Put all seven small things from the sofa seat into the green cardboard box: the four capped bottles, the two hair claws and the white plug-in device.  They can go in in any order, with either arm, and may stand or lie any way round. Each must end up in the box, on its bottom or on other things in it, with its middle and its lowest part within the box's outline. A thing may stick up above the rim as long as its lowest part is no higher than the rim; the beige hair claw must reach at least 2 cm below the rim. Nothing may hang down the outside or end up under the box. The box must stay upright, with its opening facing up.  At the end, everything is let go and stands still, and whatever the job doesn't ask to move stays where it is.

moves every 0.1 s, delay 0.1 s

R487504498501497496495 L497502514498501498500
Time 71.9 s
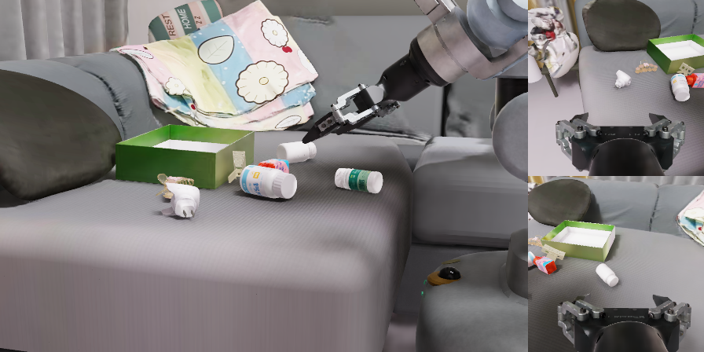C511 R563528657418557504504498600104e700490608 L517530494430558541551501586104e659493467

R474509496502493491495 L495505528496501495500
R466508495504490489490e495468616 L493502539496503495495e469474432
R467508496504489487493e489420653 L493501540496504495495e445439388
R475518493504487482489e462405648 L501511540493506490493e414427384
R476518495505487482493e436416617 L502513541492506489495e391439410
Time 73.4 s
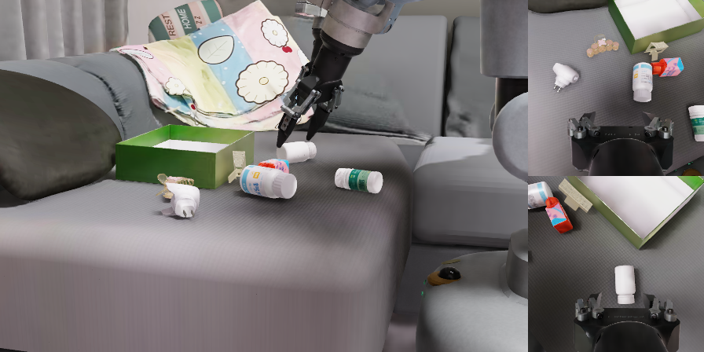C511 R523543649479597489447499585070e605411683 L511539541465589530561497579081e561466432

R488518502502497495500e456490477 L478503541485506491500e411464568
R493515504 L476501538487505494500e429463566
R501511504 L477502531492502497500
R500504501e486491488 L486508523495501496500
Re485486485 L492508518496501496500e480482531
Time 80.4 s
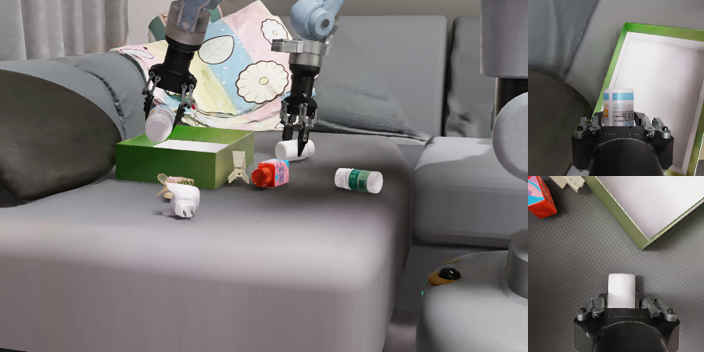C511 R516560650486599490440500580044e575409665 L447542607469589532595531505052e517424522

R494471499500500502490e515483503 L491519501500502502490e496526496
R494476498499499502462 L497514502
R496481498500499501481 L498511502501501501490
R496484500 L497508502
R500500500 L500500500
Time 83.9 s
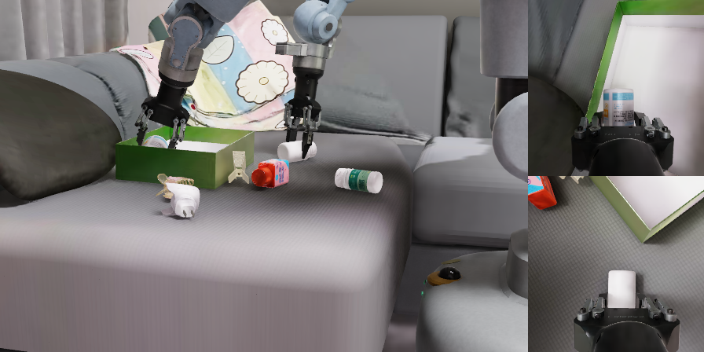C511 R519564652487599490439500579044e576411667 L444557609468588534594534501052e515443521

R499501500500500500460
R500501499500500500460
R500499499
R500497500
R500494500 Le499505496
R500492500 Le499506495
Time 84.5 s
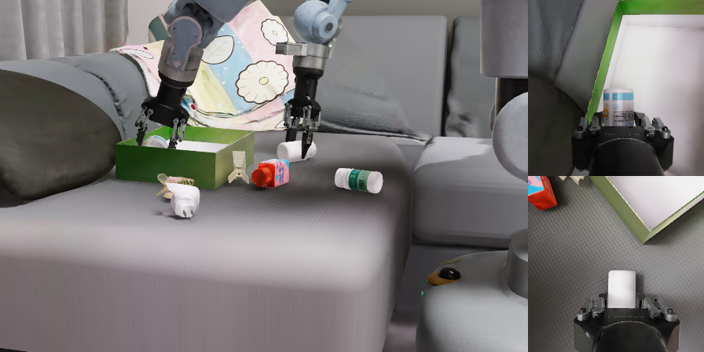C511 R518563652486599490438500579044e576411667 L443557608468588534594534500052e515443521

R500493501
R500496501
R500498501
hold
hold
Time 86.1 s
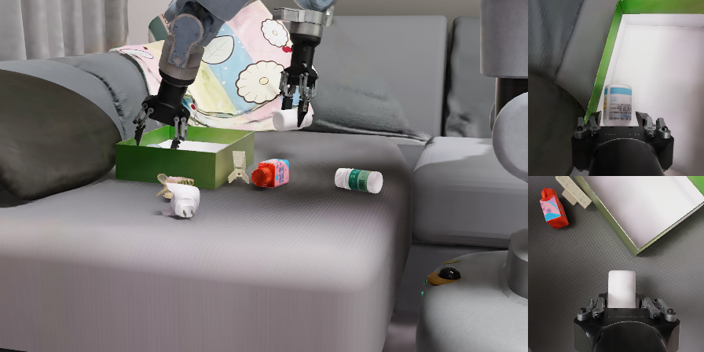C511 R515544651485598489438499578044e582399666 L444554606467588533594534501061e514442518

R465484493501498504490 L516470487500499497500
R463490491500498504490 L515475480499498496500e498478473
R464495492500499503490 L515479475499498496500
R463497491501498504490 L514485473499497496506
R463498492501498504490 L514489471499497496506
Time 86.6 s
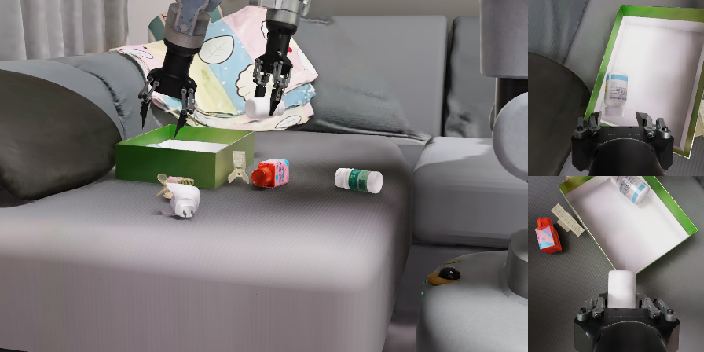C511 R499538646480597489435495576044e576399661 L450542595471591530596529505062e514431505

R463500491500498504490 L513493469499497495506
R462500491500498504490 L512496467499496495500e505477483
R462500491500498504490 L511500465498496495500e505476486
R462499491500498504490 L509501463497497496500
R462500491501498504490 L509502463498495495506
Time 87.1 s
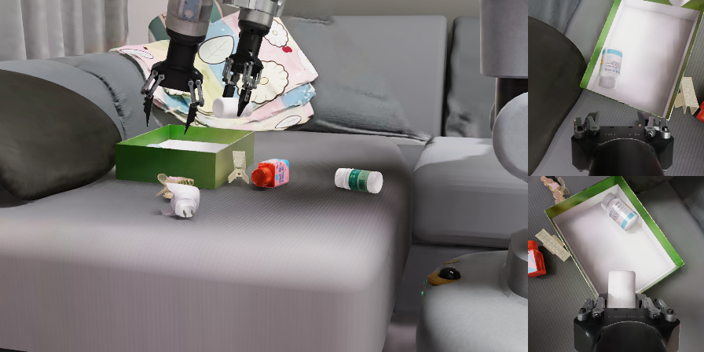C511 R481538641474596489433491574044e568404655 L455539579476593527597521511068e516422494

R462500491501498504490 L511503464498495494506
R463502490500498504490 L511502466498496494506e506482489
R463504491500499504490 L509502465498496495500e507479492
R464509491500499503490 L507502463498496496505
R465512491500498503490 L509503463498495495500
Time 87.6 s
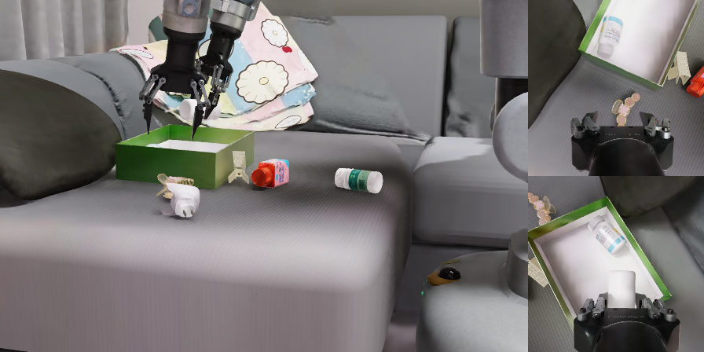C511 R463539636469594488431486571044e559413649 L459540561483596522597513519075e518416486

R469519493500498504490e487535495 L510503464498495494500e507487489
R473524495500499503490e489538497 L510502466499496495500e507484493
R484530496500500502490 L508503463498496496500
R490532498 L510505462498496495500
R495527499 L509506464498497496500
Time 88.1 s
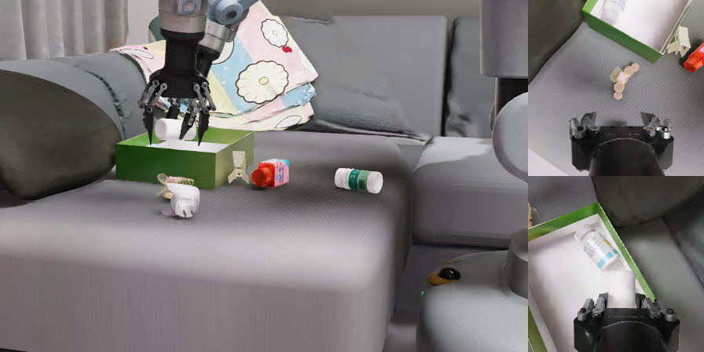C511 R452550633465593488430483570044e553428645 L464541543490598519596505527078e522411479

R497521500e500523503 L508507465498497496500e506490494
R497513501e502517506 L508511471499497497500e503492501
R498509500 L506514474499498498500
R498505500500500501514 L506516485
R498502501500500501511 L503517493
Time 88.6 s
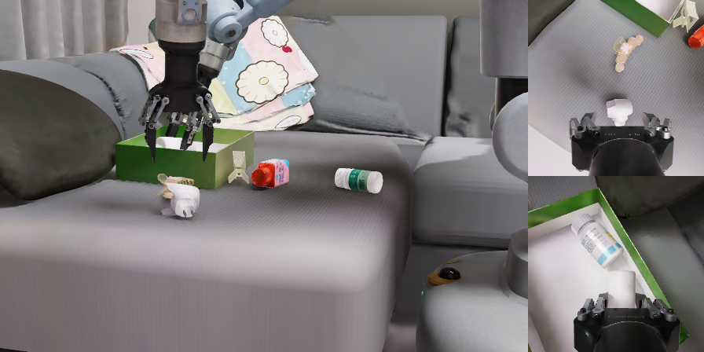C511 R451558632465593488430483570044e552436645 L467546529494598517595500531078e524409476

R499501500500500501509 L501510499e496501511
L500503499e498497510
R504489500
R508477501
R512468502499499500500e514474519
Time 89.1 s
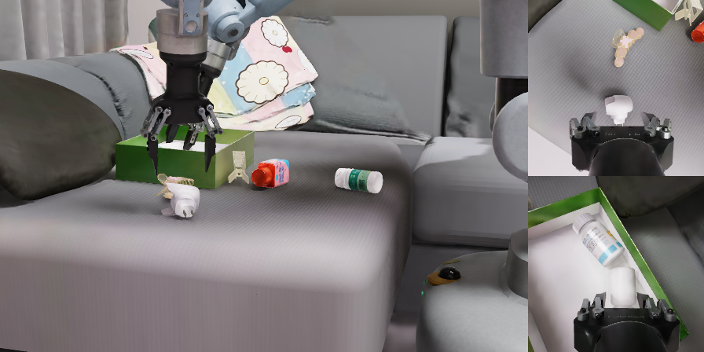C511 R452556633465593488430483570054e553434647 L468549528495598517595500531078e523410478

R516469499499498499500e516474519 Le499494512
R521473492498497498500 Le499493515
R524476486498496499500
R528482484499497498500
R530486482499497498500
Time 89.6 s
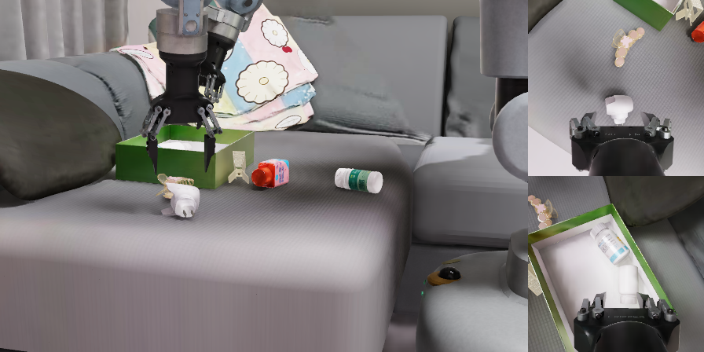C511 R462542632467593485428485567054e561421655 L468549528494598517595500531078e522408481

R529490479498496498500
R530492479498496498500 Le499495513
R530495478498496498506 Le499494514
R530497478498496498506
R530498478498496497505e507485500
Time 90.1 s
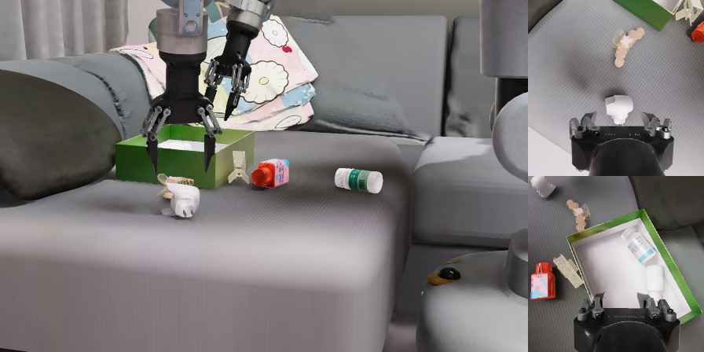C511 R476538622471594480423490563057e567412659 L468549528494598517595500531078e522407483

R530498477498496497500e506485498
R529498478499496498500
R529499478499496498500
R529500478499496498500 Le499497509
R529500477498497498500 Le499497509
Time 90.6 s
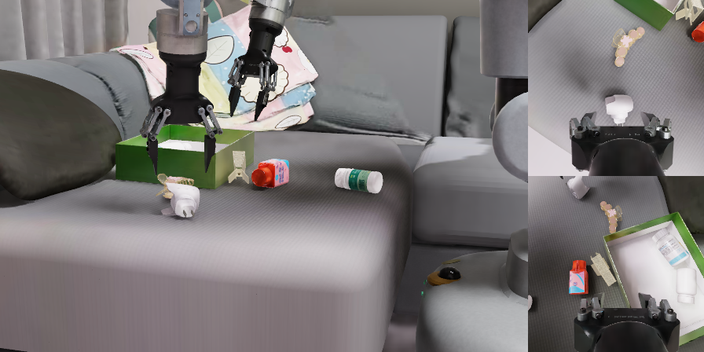C511 R491537611476594476419494558060e571407660 L468549528495598517595500531078e522406484

R529503476498497498500
R527505475498497498500e500494496
R523510476499497498500e495497493
R517513481500497499500
R513513485
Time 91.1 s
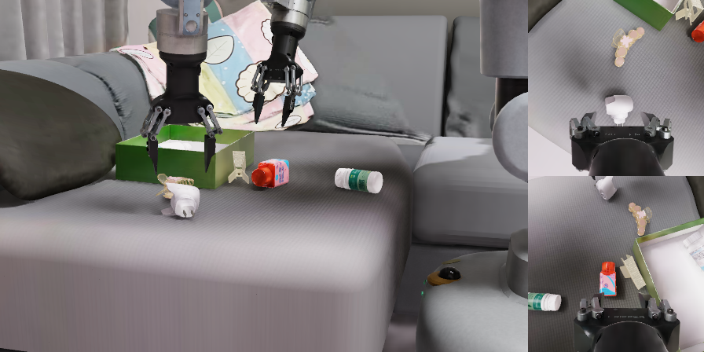C511 R503540601480594473416498554060e571405659 L468549528495598517595500531078e522405486

R508513488499499499500
R504513490
R501512493
R500509494499499500500e492503493 Le499499506
R499506496e494501493 Le499499506
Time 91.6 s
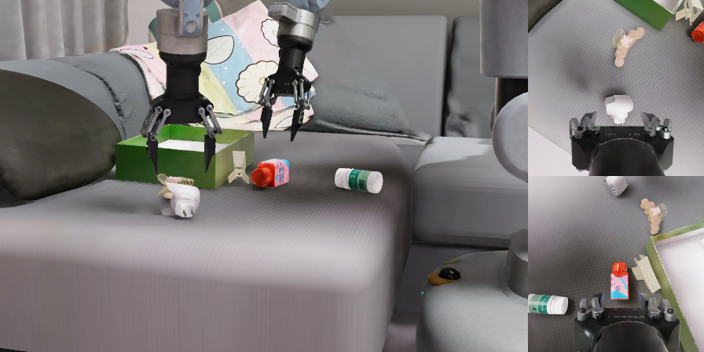C511 R507545596482594471415500553060e568408658 L468549528495598517595500531078e522405486

R499506500
R498506499
R499508498
R498507498
R498506498
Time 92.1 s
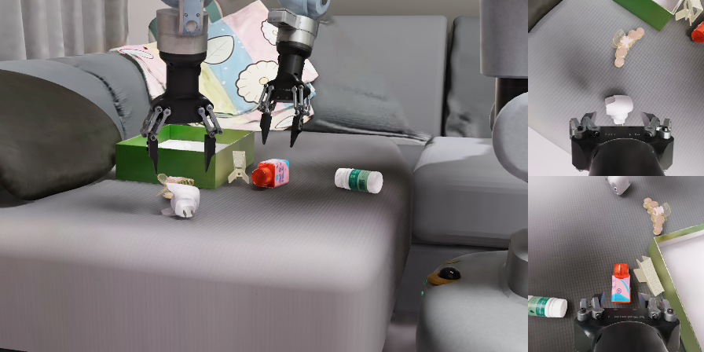C511 R507548595482594471415500552060e566409656 L468549528495598517595500531078e522405487

R498504499
R499502499
hold
hold
R497512496 L500512503500499500500
R496524492 L500525506499498500500
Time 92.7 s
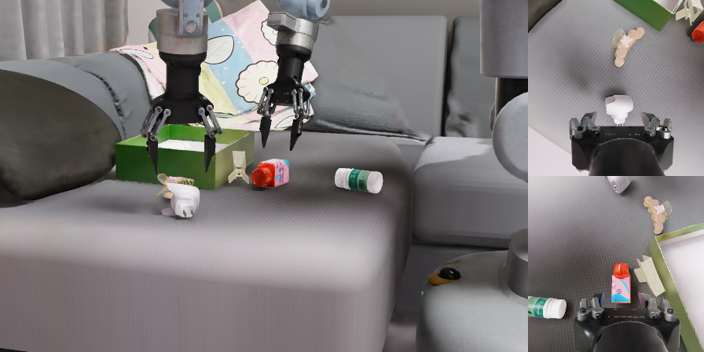C511 R506550594482594471415500552060e565411656 L468550528494598517595500531078e522406487

R497529491 L500531507
R495527492 L498528506
R494519495 L497520504e494519499
R496513497e497517503 L497513503e496514497
R497506499500501500460e501511505 L497505502501499500460
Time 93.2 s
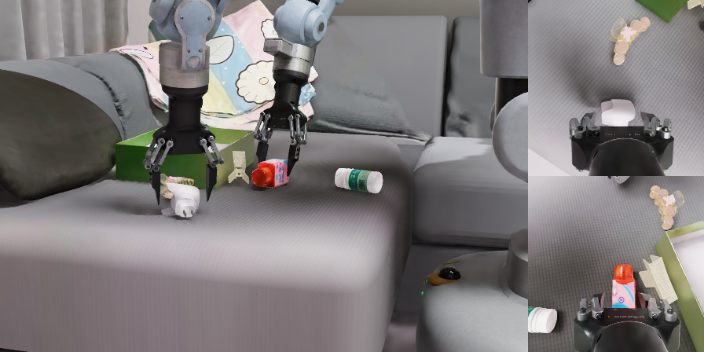C511 R505562591483594471414500552060e559420652 L468562530495599516595500532078e518414490

R499502500500501500460 L497501500501500500460
R498500500500500501460 L498500500500500500460
R499500500500500500463 L498500500500500500460
R500500500500500500463 L499500500500500500460
R500500500500500500463 L499500500500500501460
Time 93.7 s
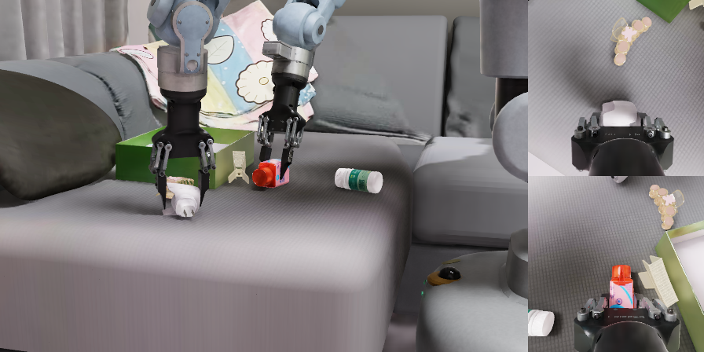C511 R504563590482594471415500552037e560421654 L468563530495599516595499533056e518415490

R500487500 L499487500
R500474500 L501474500
R497457500501503500490 L498459505500504501490
R498450501502506499490 L499453509500508502490
R497467500501503500490 L498469507500505502490
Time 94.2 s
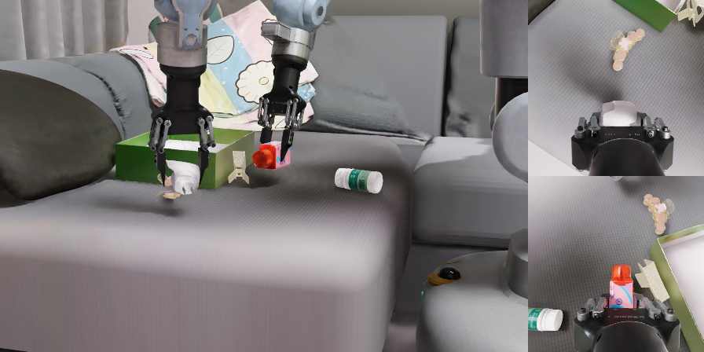C511 R504551591483595473417501555037e562415655 L467551532495598517596500529056e520409488

R499489499 L500490502e503495495
R503501500 L503501498e500502495
hold
hold
hold
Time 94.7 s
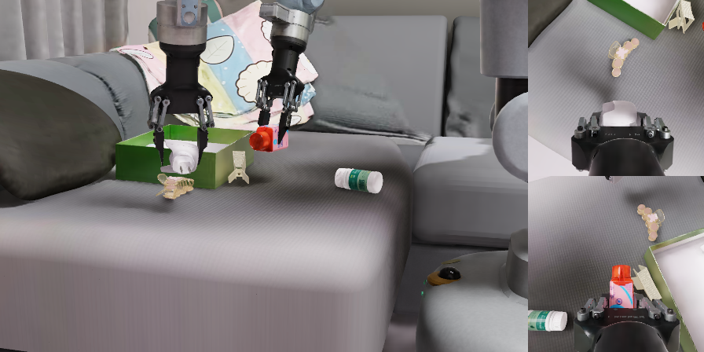C511 R503546591482595473418500557037e565410655 L467546533494598517596501526056e522404487

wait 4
R496488503500503500490
R492475507500505500490
R481474512500509501490
R475482517500513501490e502484493
R472491522500516502490e498488490
R469493525501516502490
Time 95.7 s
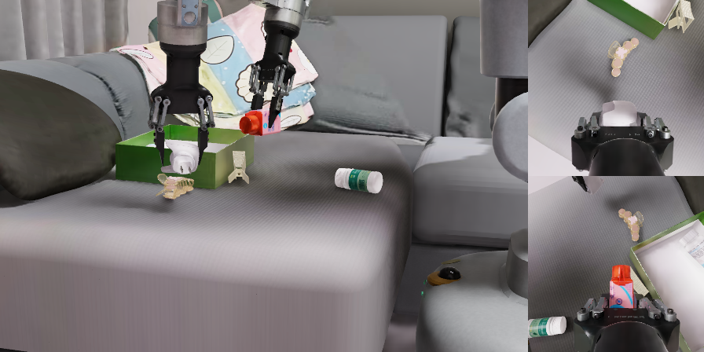C511 R498538596479595476428502569037e567406655 L467546533494598517596501526056e522404487

R471497525501518501490 Le500498507
R470498523501519501490 Le500497508
R473501521500518501490e492500490
R472502521500518501490e490500488
R472504524501518501490
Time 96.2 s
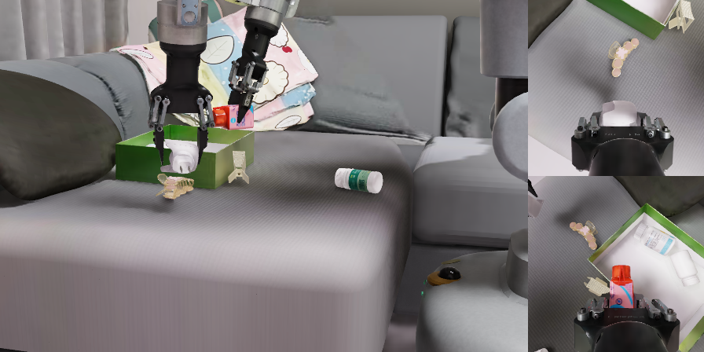C511 R484537607471594484454501589037e565406653 L467546533494598517596502526056e522404489

R472506524501518501490
R475512521501518501490
R475514519500518501490
R479521515500516501490
R481526513500515501490
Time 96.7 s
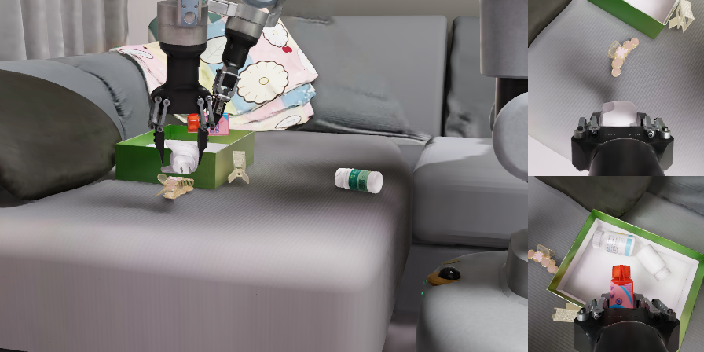C511 R472543617467594495485500599037e560412650 L467546533494598517596501526056e522404489

R490529507500511500490
R494529504501508500490
R496523501500504500490
R498518499e499522507
R497511501e502518509
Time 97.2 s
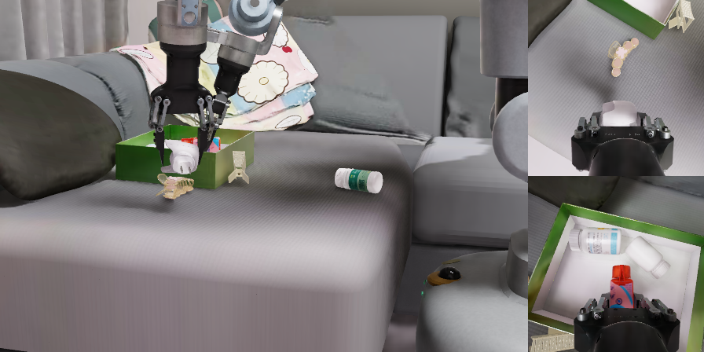C511 R468556620467594500499500600037e555423647 L467546533494598517596501526056e523403489

R499509500
R498503500500500501514 L499488506500502500490e503492505
R498500501501500501511 L499475512501504500490e507485504
R499499500500500500509 L496475523502506502490
L497484530502507502490
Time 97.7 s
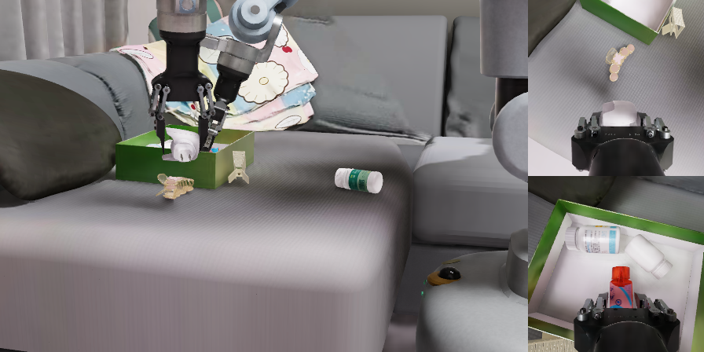C511 R468559620466594500499500600046e556427649 L467540536495598518597501523056e524401491

R504487499 L499492536502509501490
R508475500e511485513 L496494537502509502490
R512467497500502500500e515481515 L496498536503509503490
R517468493500504499500 L497499537503510502490e494512507
R523473487499504498500 L497500536502511502490e492515506
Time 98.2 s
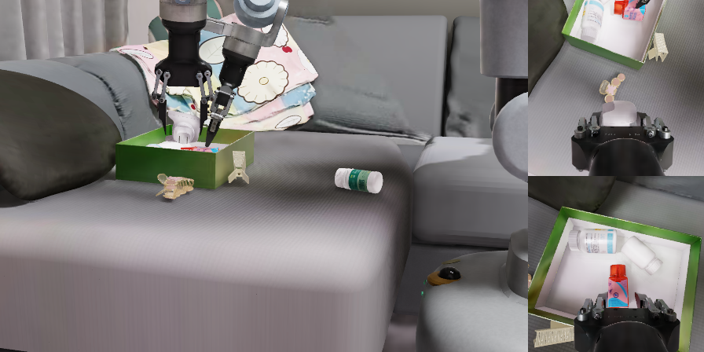C511 R472550621467594501502500600047e560422654 L466537553495597522600503507056e523401498

R526477486499505499500 L496500538503511502490
R530484484499505499505 L496500538504511502490
R532488481499505498505e512499514 L496501537504511503490
R533493480499505498505e510507515 L496501536503511503490e493518508
R533497477498506498500 L497501536503511502490e492521507
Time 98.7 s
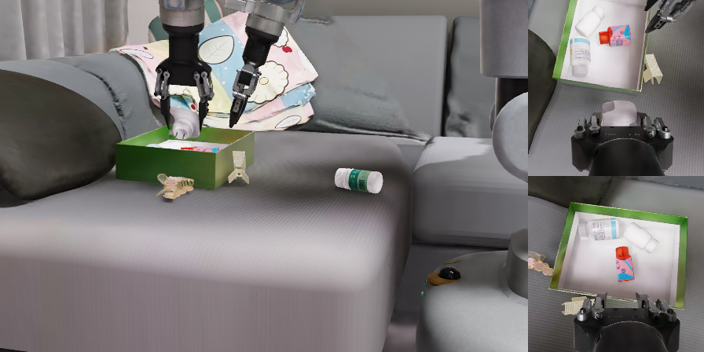C511 R485540615469595504513500599051e565416659 L465537572497596528599507487056e520407505

R535501476499506497500 L496500539504510502490
R533501478499506497500e503517510 L495501537503511502490
R531501478499507498505e504524513 L496503537503511502490
R533504476498507497505 L494505535503510503490e493527511
R534504475498506497505 L496509534503509502490e493532509
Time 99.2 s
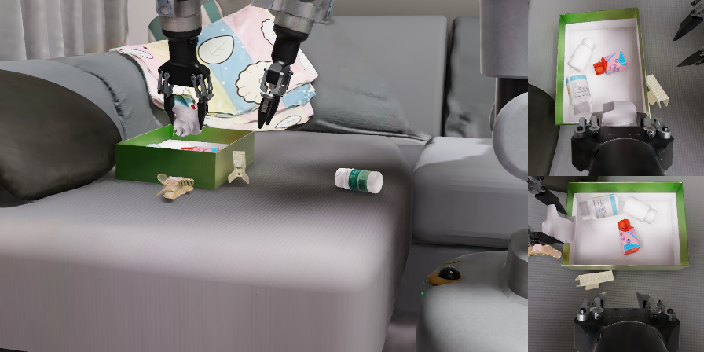C511 R501540605473596507527501596055e568422663 L464539590500594533594512467056e517416513

R532502478499507498500e500523506 L497512536504508501490
R534503479499507497500e500531507 L496520529503508502490
R535504476498507497500 L496525525502508502490
R533503477499507497505 L497530513501506501490e497540507
R533502477499506497505e496526499 L496532507501504501490e497540500
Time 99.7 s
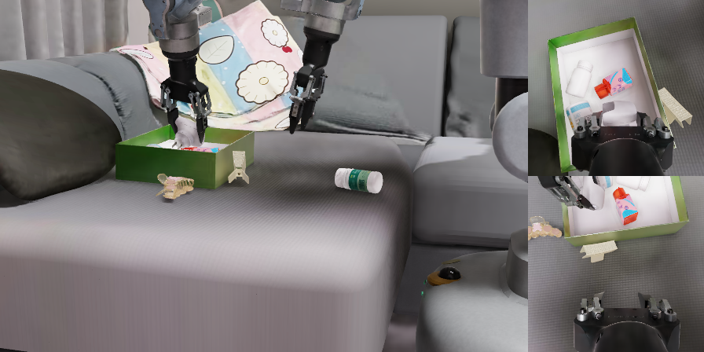C511 R517541595478597509540501592059e567431665 L464548604503593536587516453056e515431521

R533502478499506497500e498532501 L497526503
R535504477498506497500 L498520501
R533504478499505498500 L498512501
R533504479499505498500e493520492 L498509501e499513496
R533506479499505498500e493523491 L497504500500500501514e499511493
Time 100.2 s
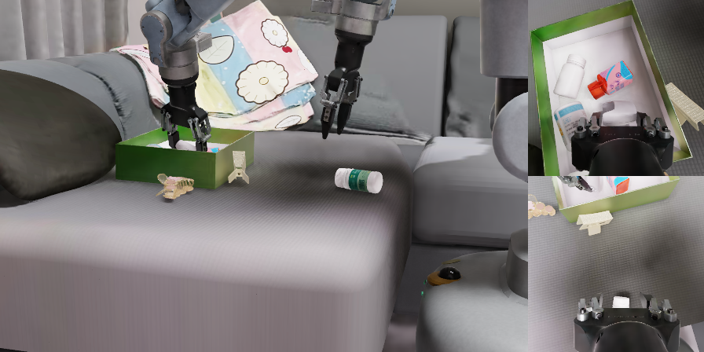C511 R533543586482598510551500586063e564440662 L463559605504593537585516450056e515443522

R534508478499505497500 L498501501501499500511
R529511482499503498500 L498499500501499500509
R523513485499503499500
R515516492 L498489493
R507516496 L498477489
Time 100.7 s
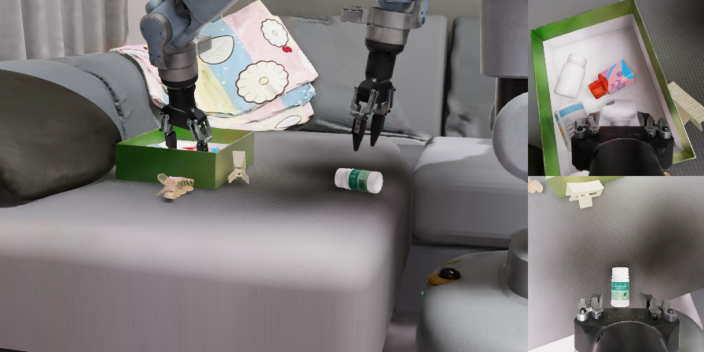C511 R546548578485598510558500582063e560448657 L463559605503593538585517451066e515444519

R502510500 L498468486500496500496e495481470
R500504500 L503466487500492499500e496482465
L513469487501490497490
L517471486501489498492
L523478484500488498487
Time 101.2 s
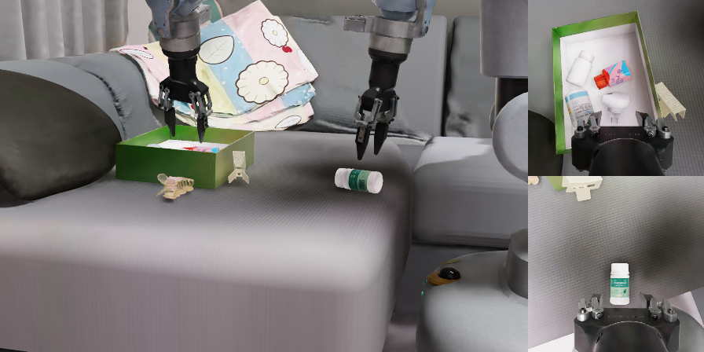C511 R547551577486598510558500582063e560451656 L464544597500593537592515463059e513435505

L529482484500487497491
L534488485500488497487
L535492484500488497491
L535496486500489497492
L531498489500491498500
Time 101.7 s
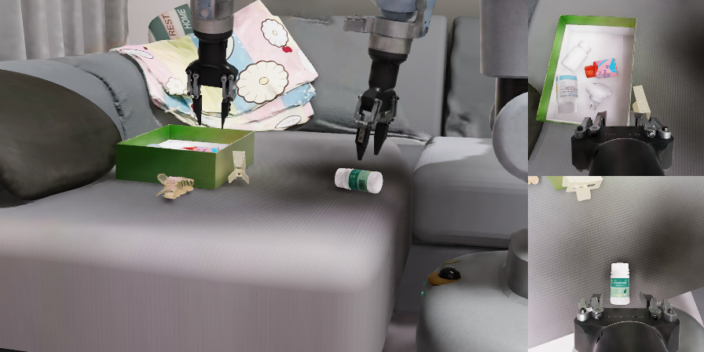C511 R547551577486598510558500582063e560451656 L477538588494593536598511487041e515429488

L525499493500494498500e503491490
L520503495500496498500e502488498
L512505494499496500500
L512507495499497500500
L511506496499497499500e501491503
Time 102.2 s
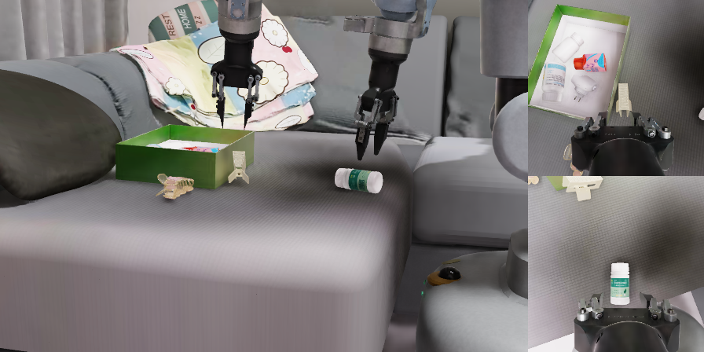C511 R547551577486598510558500582063e560451656 L487539585492594535600509497039e517426483

L507503498e501485507
L501503499
L500506500
L501507501e500489512
L500507501e501484515
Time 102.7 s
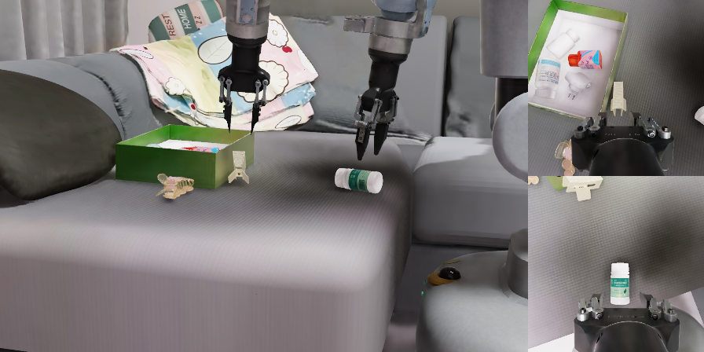C511 R547551577486598510558500582063e560451656 L490541585493594534600508499039e517423485

L496505499
L496503498
L498502499e501495503
Le501495503
L497500499
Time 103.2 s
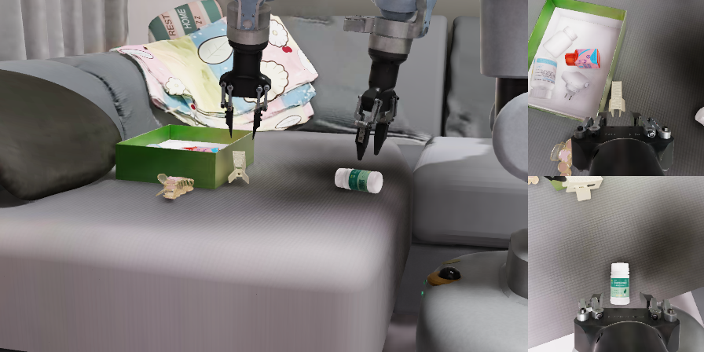C511 R547551577486598510558500582063e560451656 L490543586493594534600508499039e517420489

L497500499
L498500500
hold
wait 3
R498512501 L498512504
R495525503 L497524509
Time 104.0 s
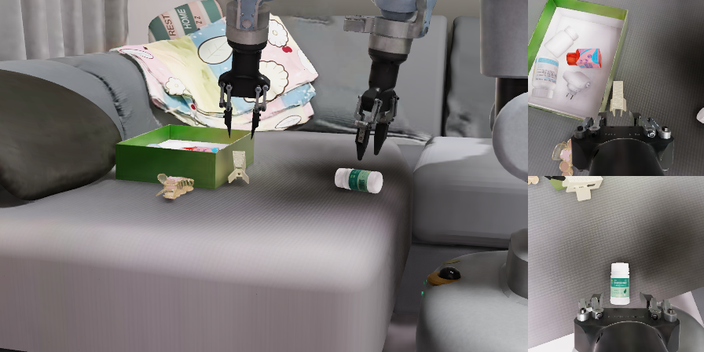C511 R547552577485598510558501582063e560451656 L489543586492594534600508500039e517420491

R497530505 L498529509
R497528504 L498528508e496509523
R498520503 L497520506e498502520
R499513503 L498513502
R499506501500500499460 L498506500500500500462
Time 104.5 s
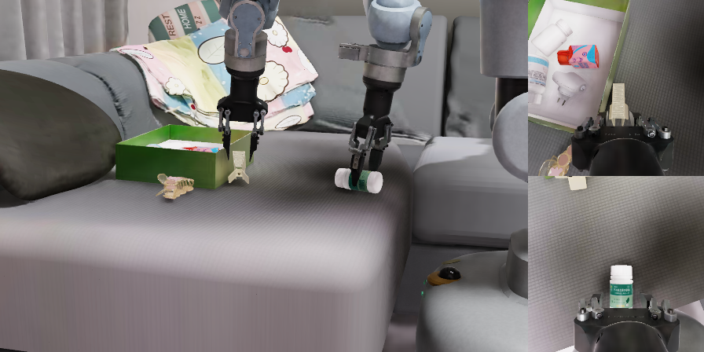C511 R545564578486598510558500582063e561457655 L488555590493594534600508499039e515425499

R500502501500500499460 L500502500500500500462
R500500500500500500460 L500501500500500500474
R500500500500500500463 L500500500500500500478
R500500500500500500463 L501500500500500500478
R500499499500500500463 L501500500500500500478
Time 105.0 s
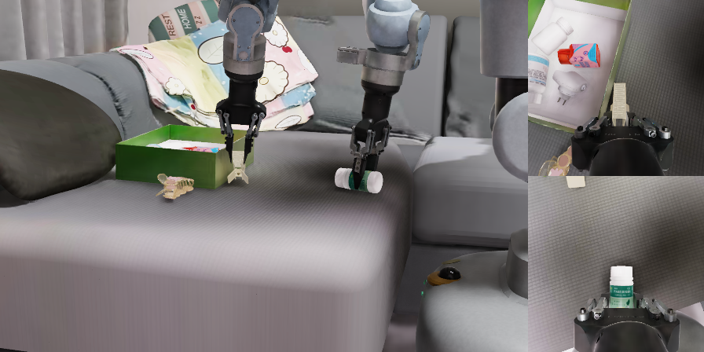C511 R545565579486599510558500582038e561457655 L488556590492594534600508500023e515425499

R500486499 L501487500
R500474500 L501474500500501500490
R494459503500501501490 L497458502498507501490e508465502
R491451507501501502490 L495450502496512501490e511458508
R492467504 L492466501498508502490
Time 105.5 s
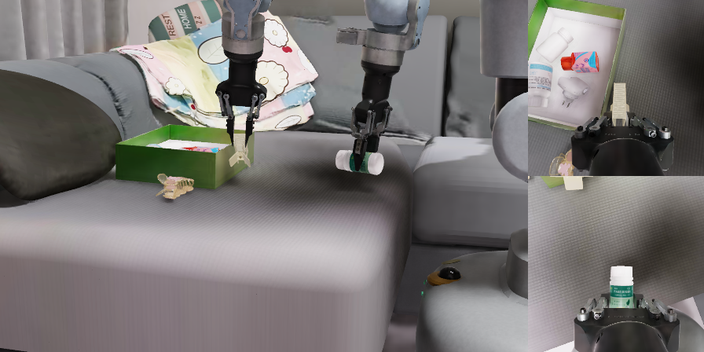C511 R545554580487599511559499581038e561452657 L489545590496595532599507493023e516418499

R497488500 L492488500
R502499501 L499501498
L500501499
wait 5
R492492507 L497486500499502501490
R484484514500501500490 L494472500498505501490
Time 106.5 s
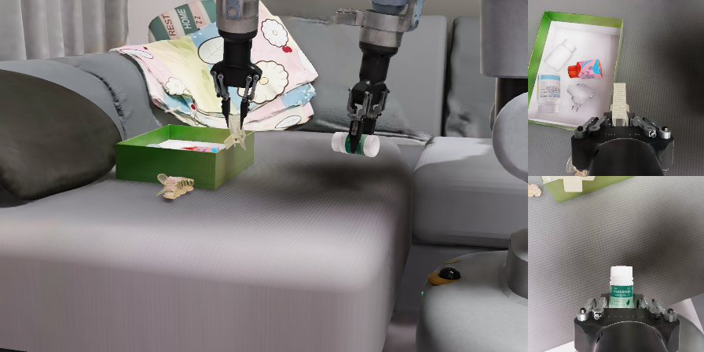C511 R543548581485598511558499581038e561448659 L487538590496595531599508488023e518412501

R474485519501502502490 L481471503497509502490
R471490521501502502490 L469480504497511502490
R471495523501502501490e511499512 L463496503496512502490
R469496524501503502490e511501511 L461507502495513503490
R471498523501503502490 L472522502495513503490
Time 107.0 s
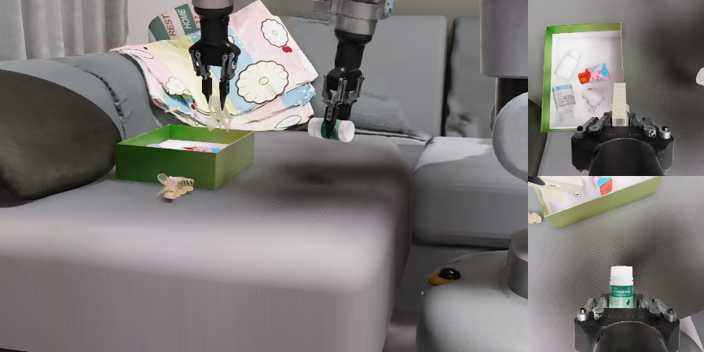C511 R531542590484598513560499580038e566443664 L476531591500597526594509468023e519409508

R471498523 L479529501496512502490e491536515
R469497523501502502490 L490534500496509501490e490539507
R469497524501503502490 L495533504499506500490
R470497524501503502490 L500526505500504500490
R469497525501503502490 L500520503
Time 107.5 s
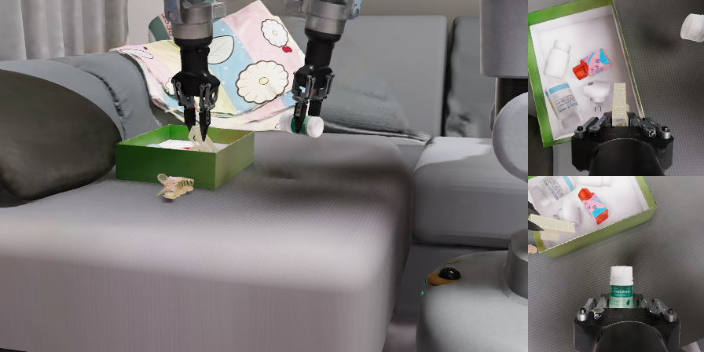C511 R518541602483597515562499578038e569442668 L470546590502598520587508451023e516423515

R469497524501503502490 L499513501e496518496
R470497524501503503490e503505503 L499509501e496517493
R470497524501503503490e503506502 L501503503501499499514
R472500524501503501490 L500500503500499500511
R471500524501502501490 L499498502500500500509
